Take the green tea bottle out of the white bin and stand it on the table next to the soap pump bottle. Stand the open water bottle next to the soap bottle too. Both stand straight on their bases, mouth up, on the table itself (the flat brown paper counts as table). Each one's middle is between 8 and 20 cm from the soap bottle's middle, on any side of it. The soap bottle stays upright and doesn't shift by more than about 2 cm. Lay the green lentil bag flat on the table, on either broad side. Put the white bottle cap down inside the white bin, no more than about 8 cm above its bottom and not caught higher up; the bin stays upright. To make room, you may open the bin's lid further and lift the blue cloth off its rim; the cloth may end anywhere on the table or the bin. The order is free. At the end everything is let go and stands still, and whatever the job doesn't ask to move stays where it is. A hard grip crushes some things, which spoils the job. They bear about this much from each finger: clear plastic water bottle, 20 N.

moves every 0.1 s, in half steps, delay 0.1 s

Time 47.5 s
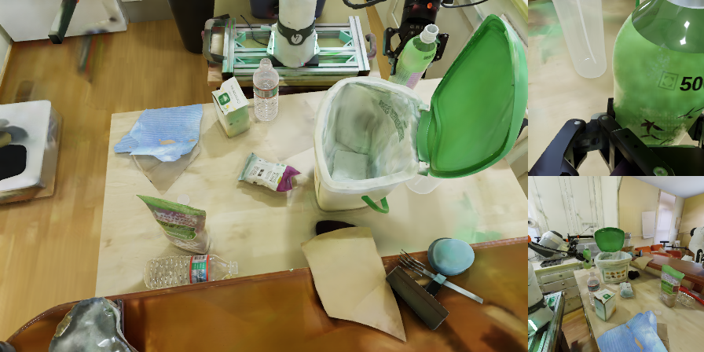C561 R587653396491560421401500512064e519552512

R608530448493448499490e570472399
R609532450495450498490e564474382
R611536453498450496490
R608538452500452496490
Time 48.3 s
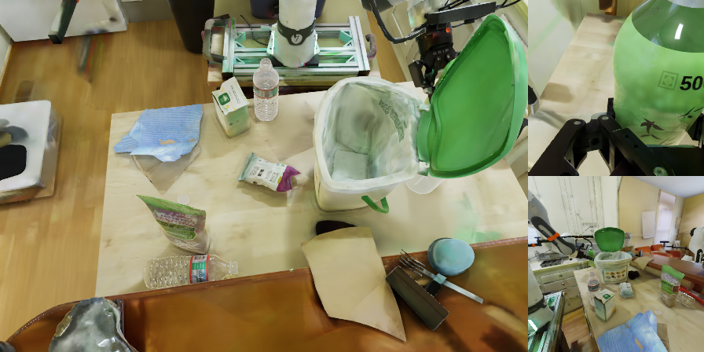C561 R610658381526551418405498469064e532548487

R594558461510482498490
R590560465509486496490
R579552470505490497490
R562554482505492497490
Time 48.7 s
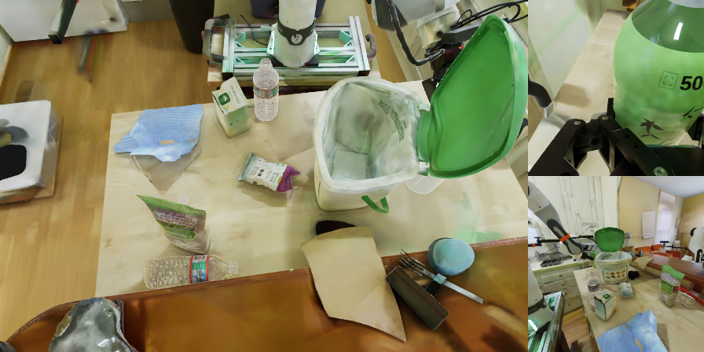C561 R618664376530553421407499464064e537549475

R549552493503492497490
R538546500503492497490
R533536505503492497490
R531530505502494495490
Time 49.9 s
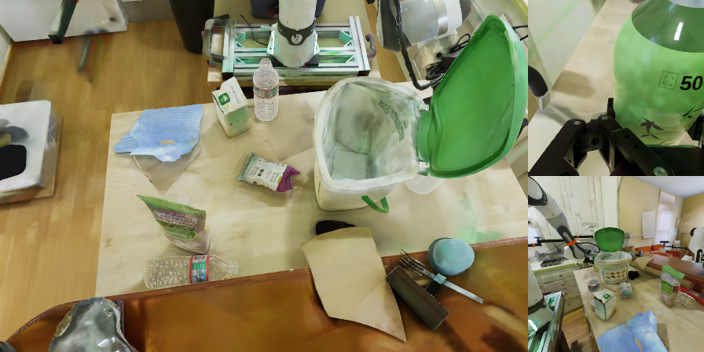C561 R621675374530554422407498463064e542552464

R528506507500494496490
R528508509502494495525
R523508507502494495525
R515506504501496497525
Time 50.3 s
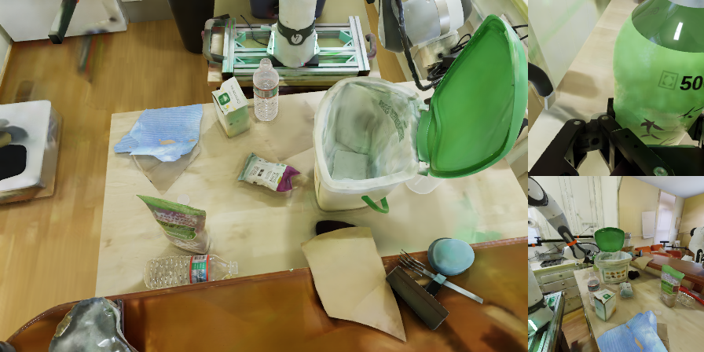C561 R623676375533554422408500461071e543552463

R507504501501498497518
R502502499500500500508
hold
hold
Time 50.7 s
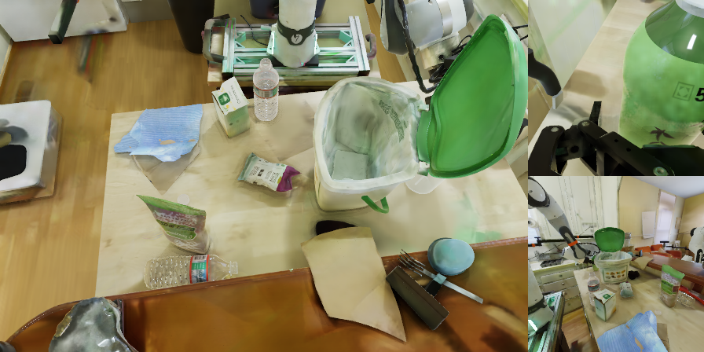C561 R625676375534554423408501460089e543553462

hold
hold
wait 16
R488490512
R478482523
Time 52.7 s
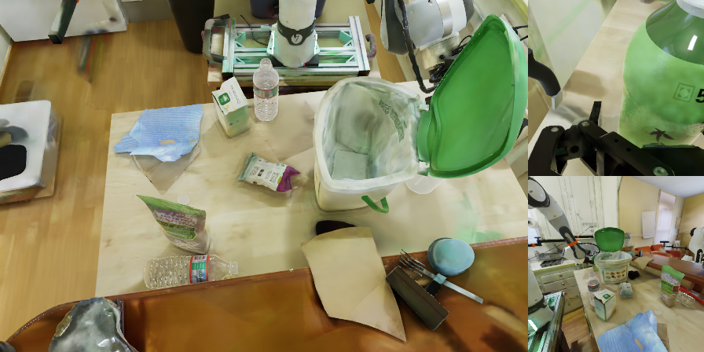C561 R625676375534554423408501460089e543553463

R467462548
R458446572
R448438583505504502500
R439436588509508505500
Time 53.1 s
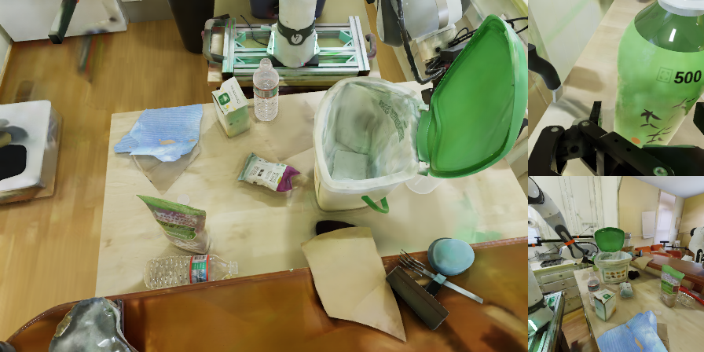C561 R621673381532555423408500462089e540550470

R448446568508506503500
R443458557511514504500
R437470549512524503500
R429480546518532505500
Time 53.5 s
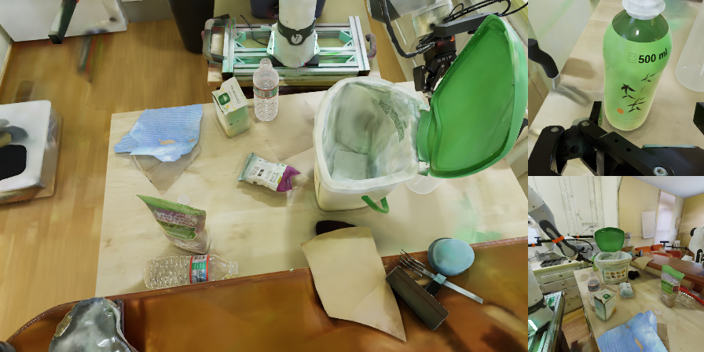C561 R612666389524559423405500470089e534548485

R425482543518534505500
R423480542517536503500
R419480540516538501500
R416476539515540500500
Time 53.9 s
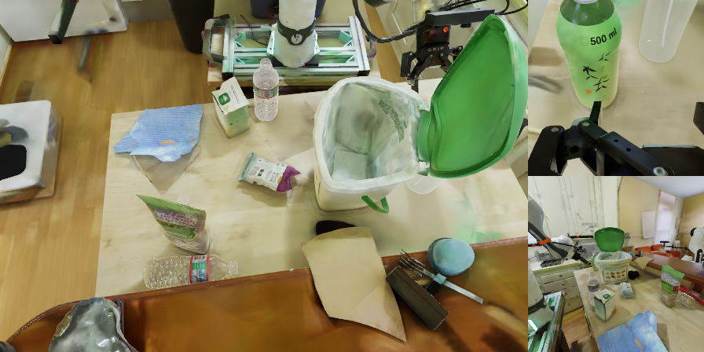C561 R601666395506568427400499490089e529548496

R415474539515542500500
R418468542517544499500
R418464542518544496500
R423456542519546493500
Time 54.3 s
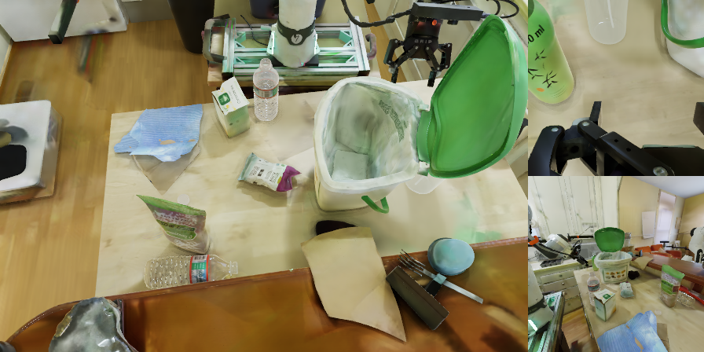C561 R588663400487575435401497516089e522550505

R426454541518546492500
R433448540517546490500
R437446540517546490500
R441442538516546488500
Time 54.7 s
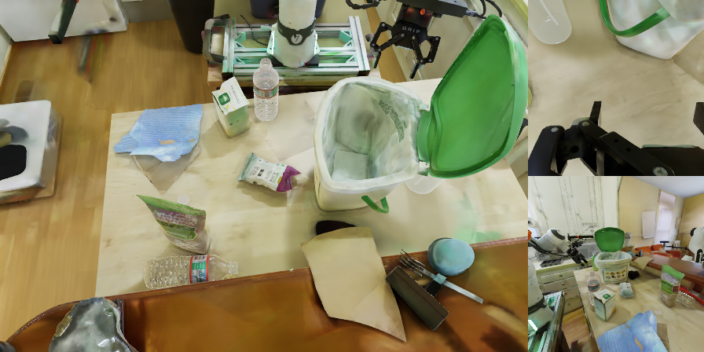C561 R575658406473581448409496541089e513553512

R446436536517546485500
R452430533517546484500
R455428532517548484500
R457426531514548483500
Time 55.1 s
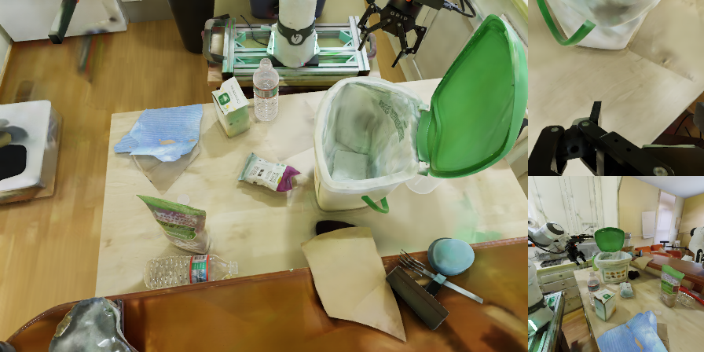C561 R564651413466587463422496563089e507556518

R458424528513550481500
R456424525510552480500
R455424523509554481500
R454422519508556479500
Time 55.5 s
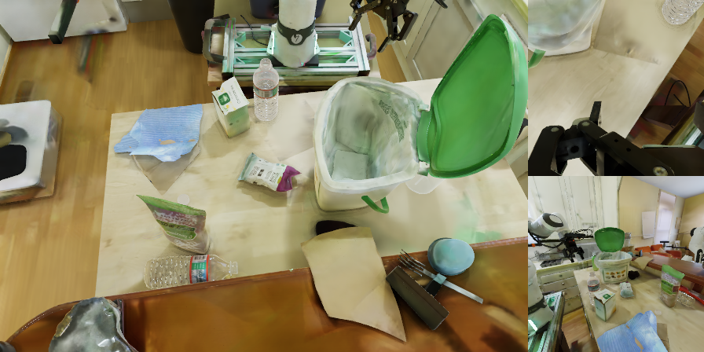C561 R556643419465591479440495580089e503560522

R454422519508556479500
R450424516505556478500
R448424515503556479500
R444426513503558477500
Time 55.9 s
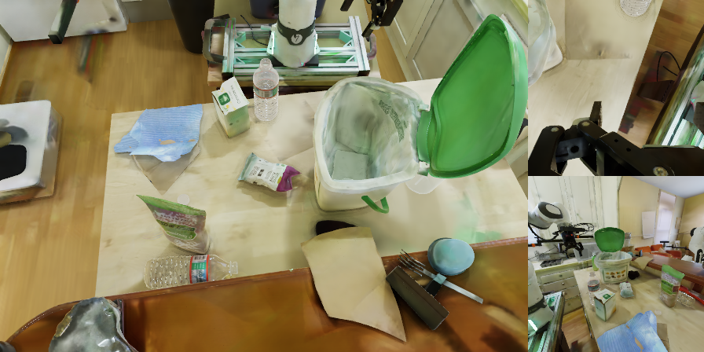C561 R548634423470595492462495593089e502563527

R443428511501558478500
R439430506500558476500
R435432503498558477500
R431436499498558477500
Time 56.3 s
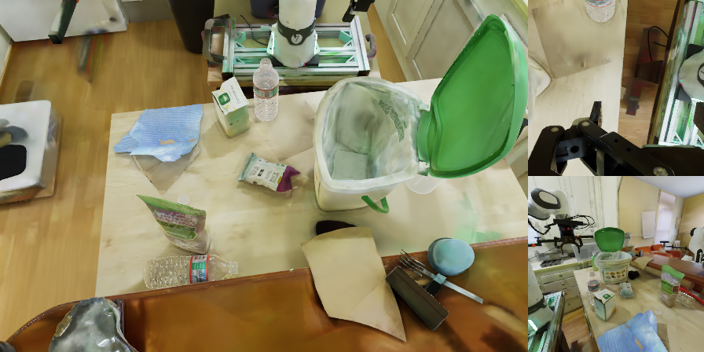C561 R539626426479598501488496599089e503566533

R429438495496558478500
R425444491494558478500
R423448487494560478500
R421454481493560479500
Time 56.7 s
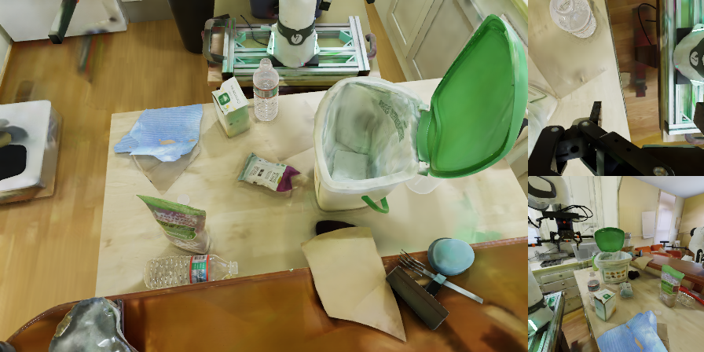C561 R528620427490599504515497599089e505569538

R418458476493560479500
R416464471491560480500
R416470466491560480500
R414480458489560481500
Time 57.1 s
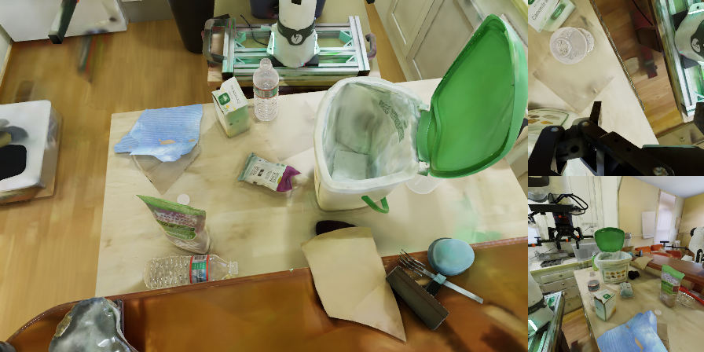C561 R517617426500600503541497591089e509571540

R416488451484560481500
R419504443484560483500
R420518442484560483500
R431538442483560486500
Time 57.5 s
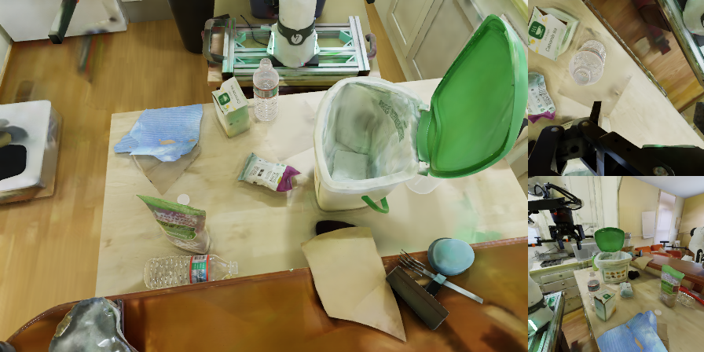C561 R506617421509599494563498577089e513571542

R440556442483560486500
R456566448484558490500
R466566456485552491500
R473558462486546493500
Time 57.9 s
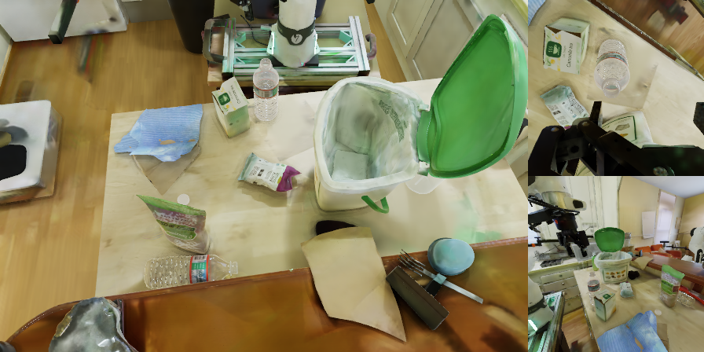C561 R500626415512598485581499559089e517571542

R480538472489532496500
R483528477490528498500
R485522478492526497500
R487520477492526497500
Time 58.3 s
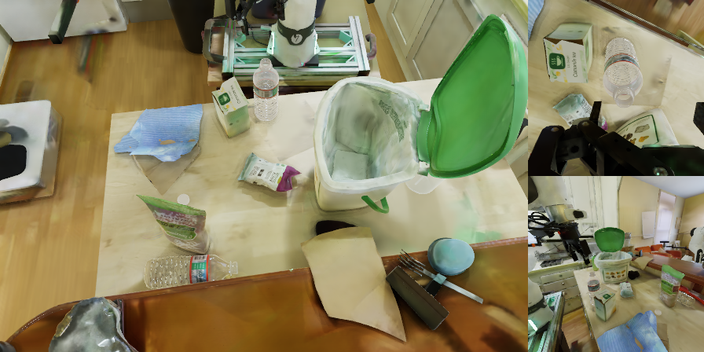C561 R499632413512597481588499548089e520571543

R486518480493522499500
R486516480493520499500
R487516482494520501500
R487514482494520501500
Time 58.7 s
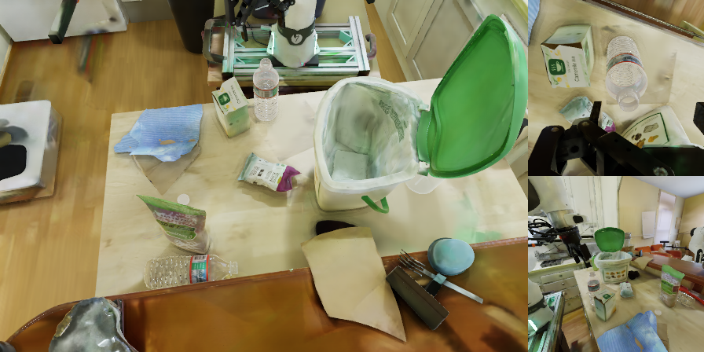C561 R499635412511597479591498541089e521571543

R487514482494520501500
R486506484495516503500
R486502484495512503500
R487496486495508503500
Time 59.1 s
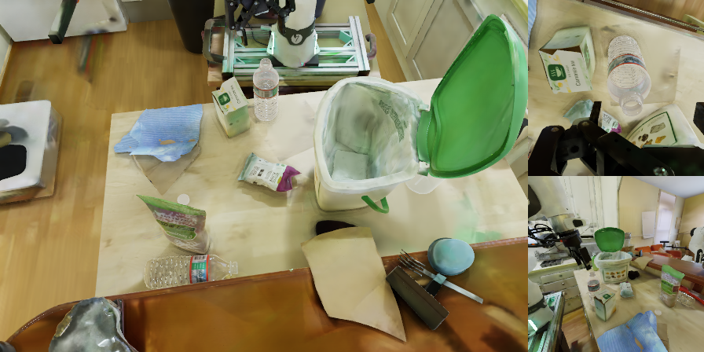C561 R499638411511597478593498536089e521571543

R487494486495508503500
R487494486495508503500
R487494486495506503500
R489496490496506502500
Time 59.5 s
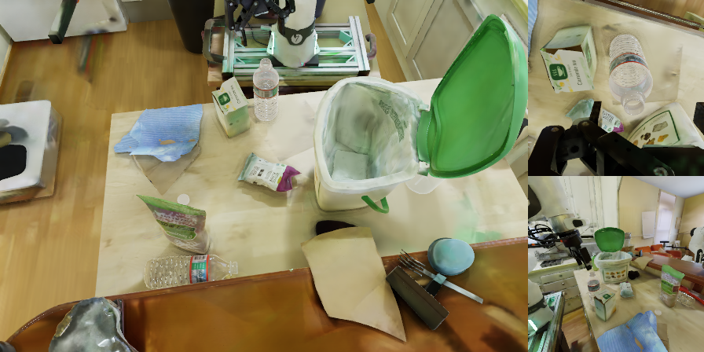C561 R498637410510597476594499535089e522571543

R491498495
R494500496
R496500500
hold
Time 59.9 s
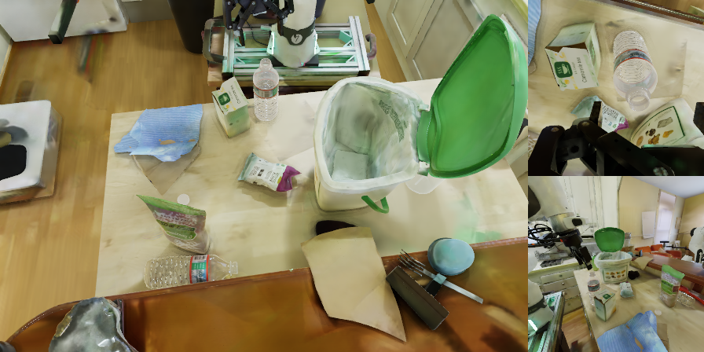C561 R498637410510596475594499533089e522571543

hold
hold
hold
hold
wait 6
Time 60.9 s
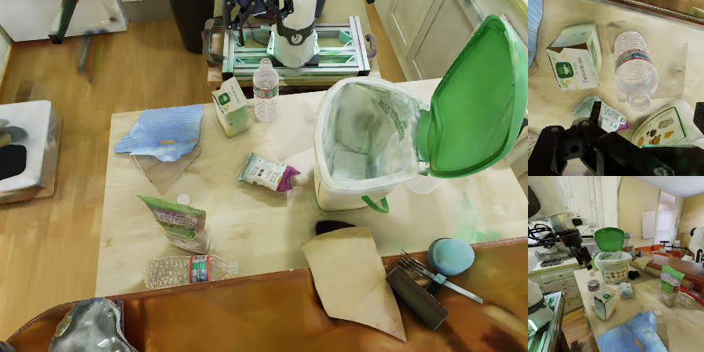C561 R497637410509596475594500533089e522570542

hold
R503528492
R505558487
R506562484
R507574481
R505572482
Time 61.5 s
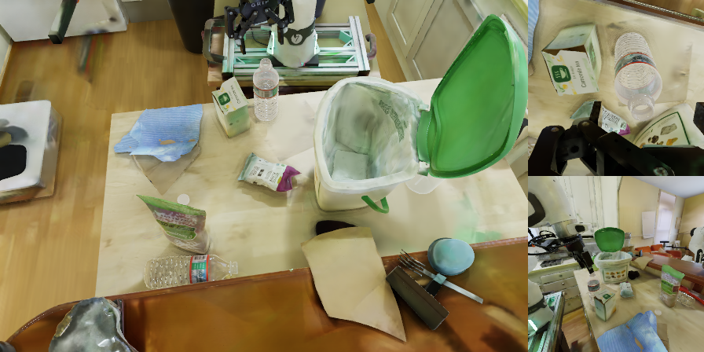C561 R498644408508597476594500533089e522568540

R505568482
R505550487
R505542487
R505534487
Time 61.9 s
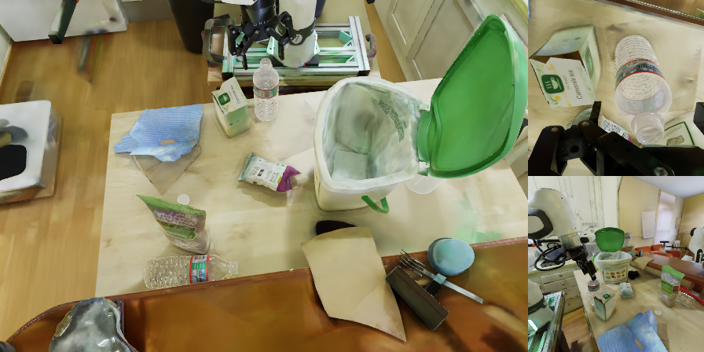C561 R499653406508597476594500533089e521565536

R505532487
R506530489
R506526489
R508522490
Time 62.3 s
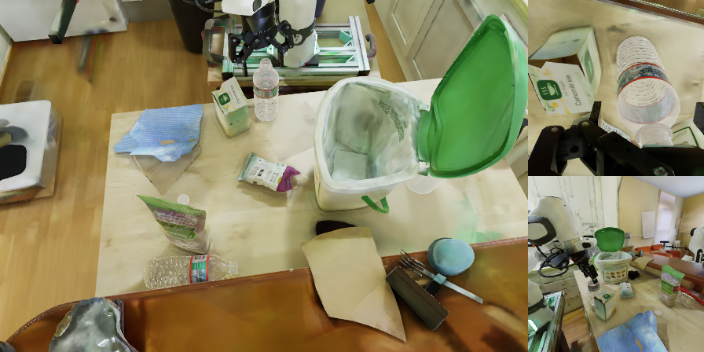C561 R498657405507597476595501532089e521563533

R508520490
R508520490
R508518490
R507514492
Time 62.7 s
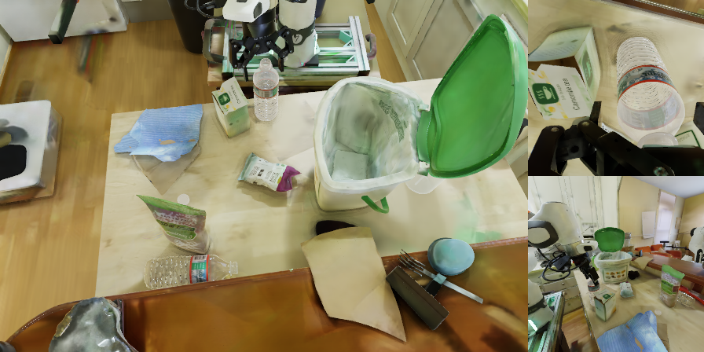C561 R499660405508597476595501532089e520562531

R506508493
R506504493
R506502493
R506500495
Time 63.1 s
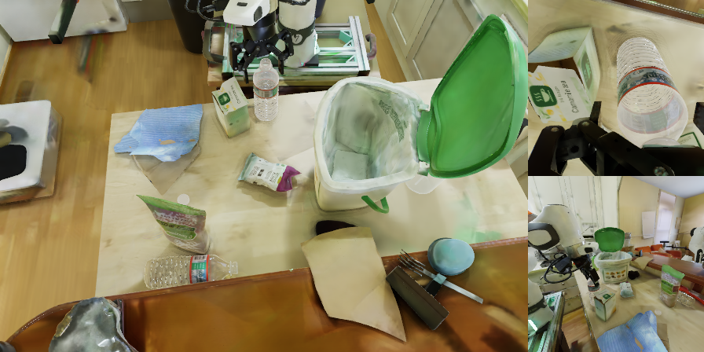C561 R499661404508597476595500532089e520561530

R506500495
R505500496
R504500498
hold
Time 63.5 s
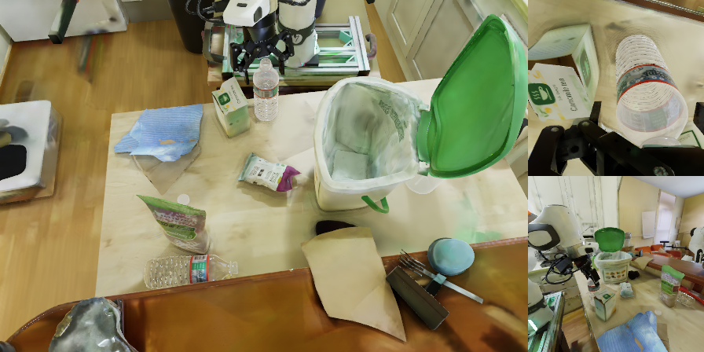C561 R499661404509597476594500533089e519561530

hold
hold
hold
R500498500501498502472
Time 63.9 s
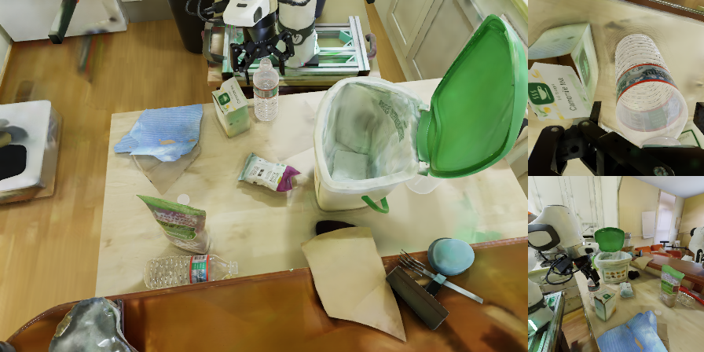C561 R499661404509597475594499533089e518561530

R500498500501498502472
R502498499500500500475
R502498499500500500486
hold
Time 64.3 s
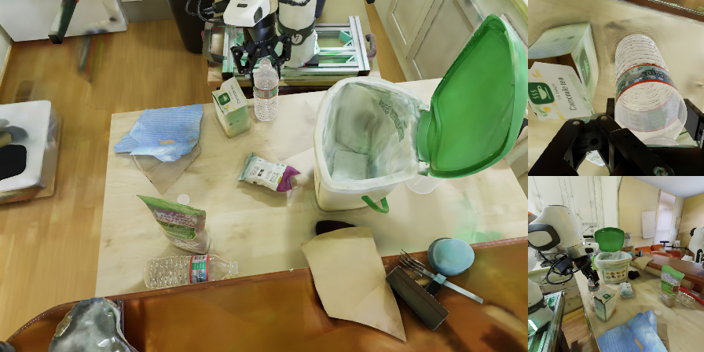C561 R499661404509597475594500533061e518561530

hold
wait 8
R501482502
R501466502
R499424503
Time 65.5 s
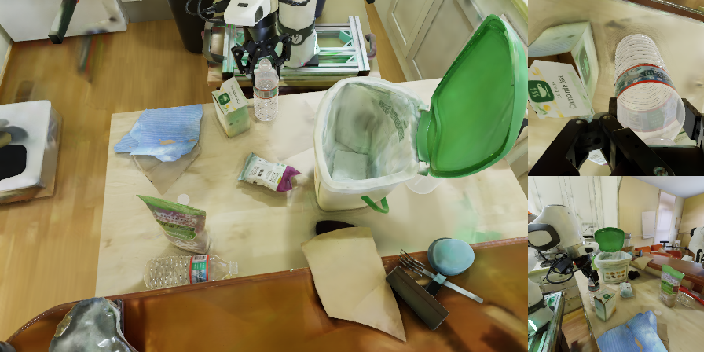C561 R500660403508596475594501534062e518562532

R499386503
R499400503
R503428501
R506466504
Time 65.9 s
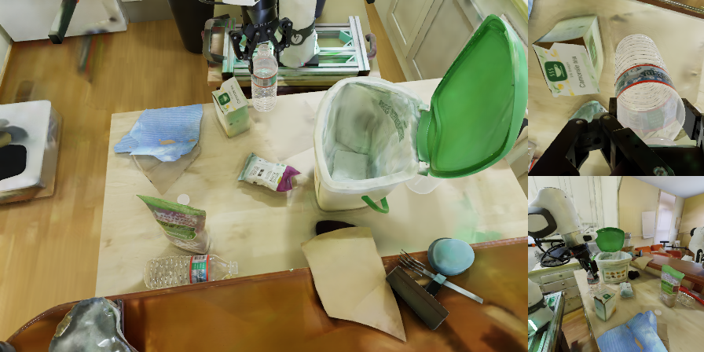C561 R499647403507596474594502534062e519565535

R508488503
R508494503
R507496501
R504494500
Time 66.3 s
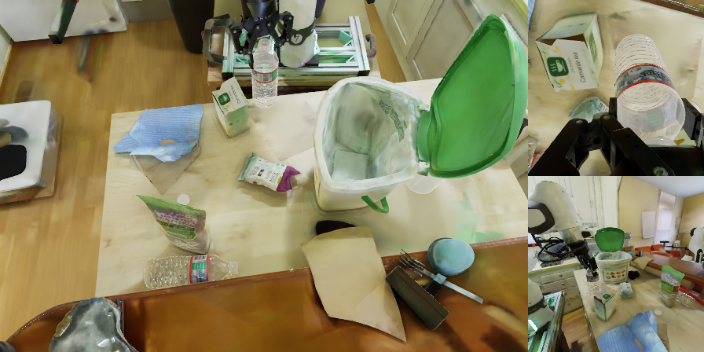C561 R499647404508596475594501534062e519566537

R499494498
R499496498
hold
hold
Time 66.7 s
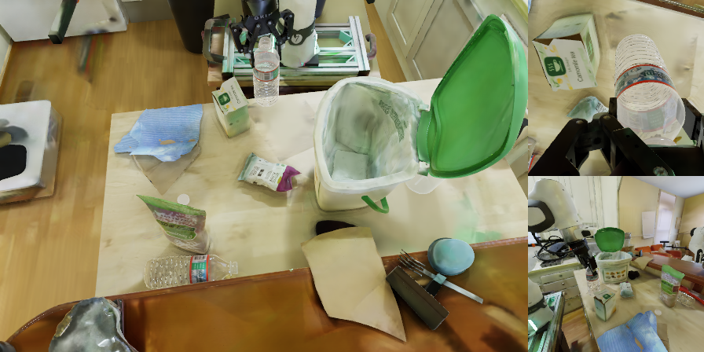C561 R500646404509596475594500533062e519566537

hold
hold
hold
hold
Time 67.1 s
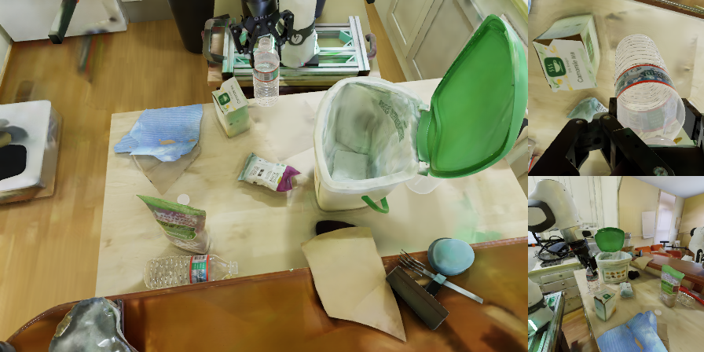C561 R500646404509597476594500533062e519565536

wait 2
R532468507498504501500
R567436515498506501500
R587424521498508501500
R594426527496510502500
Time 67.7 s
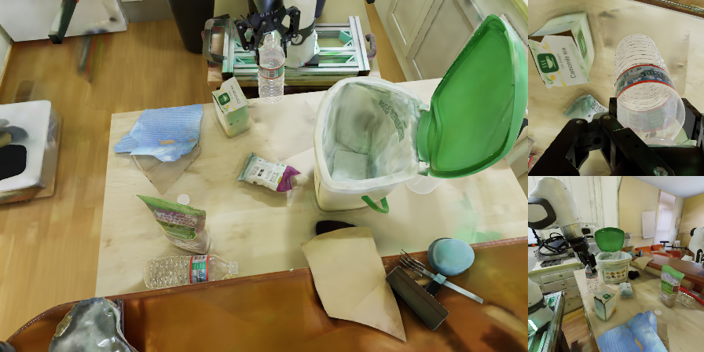C561 R507640404508597477595500531062e519567538

R589440530496510500500
R565460525497508499500
R563466526497508499500
R566468524499508498500
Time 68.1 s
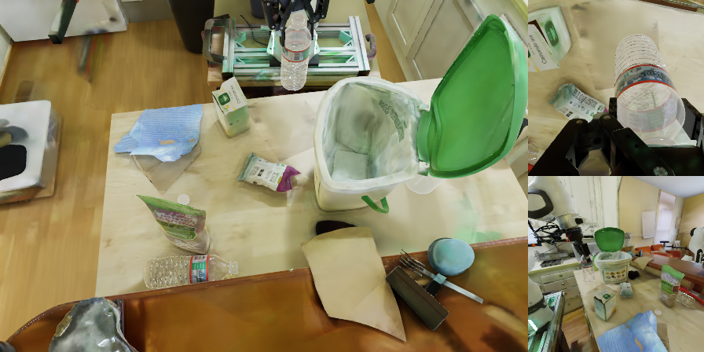C561 R519632407507597475596500527062e520572544

R577464524500510500500
R562470520498508501500
R564472519498508501500
R567474520498510501500
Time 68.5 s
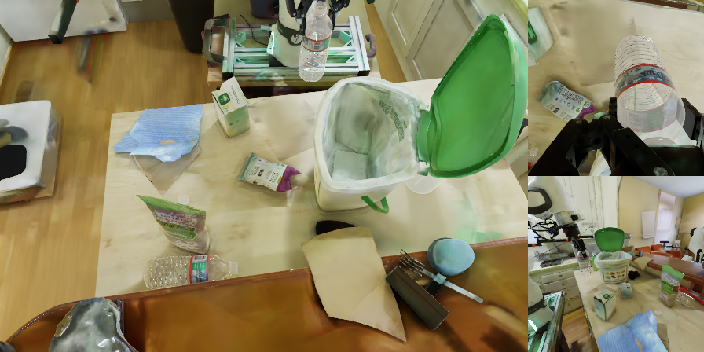C561 R530628410506597475597500524062e519574546

R578472521500510500500
R563478517498510501500
R566482514498510501500
R569488512500510500500
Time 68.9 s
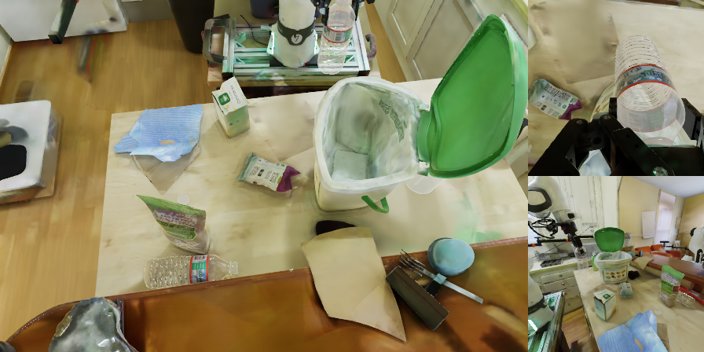C561 R542624412505596474598500520062e519575547

R580490511500512500500
R562492506500510500500e515492495
R564500501501510502500e518484487
R568508495503510501500
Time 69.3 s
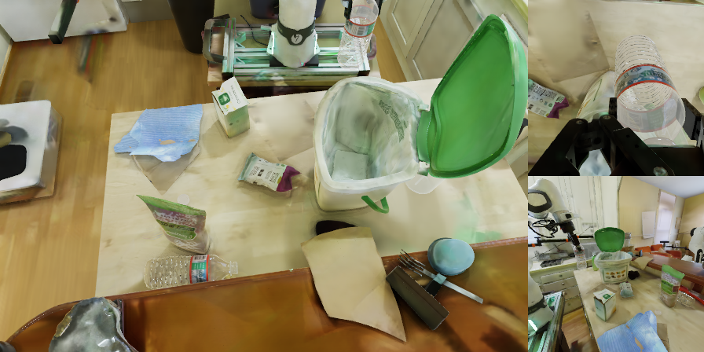C561 R554623414504596473599500516062e519575546

R577516491503512501500
R565514488503510501500
R565522479500510500500
R568528471499510498500
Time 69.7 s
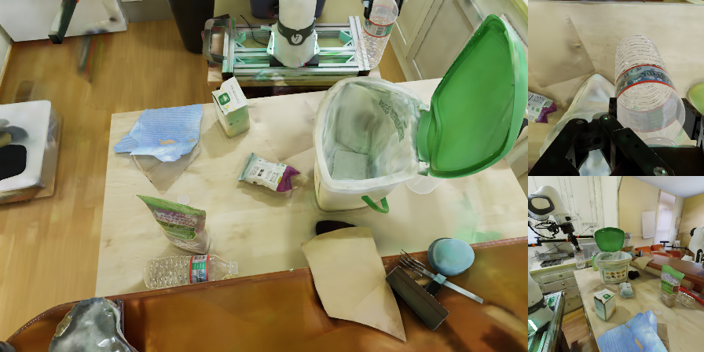C561 R565625415502597475599501512062e522572544

R576534465497512499500
R562530467498510501500
R559536460498510501500
R559540451499510498500
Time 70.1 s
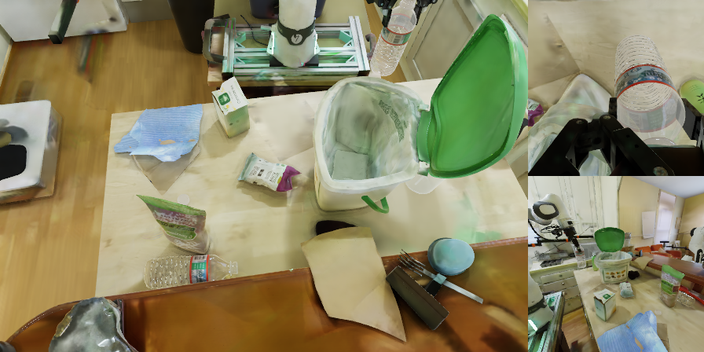C561 R576629412501597474600501508062e525567538

R562546443499512498500
R546540448499510498500
R537544437500510500500
R529548425500512500500
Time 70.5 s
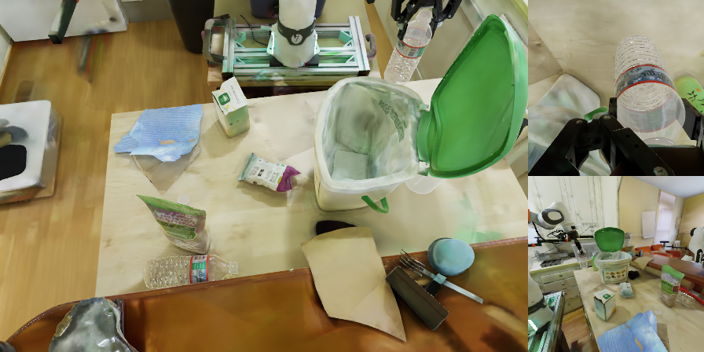C561 R585636408501597475600500504062e529561530

R529556416497512499500
R521546426498510501500
R516556429498510501500
R509560434498510501500
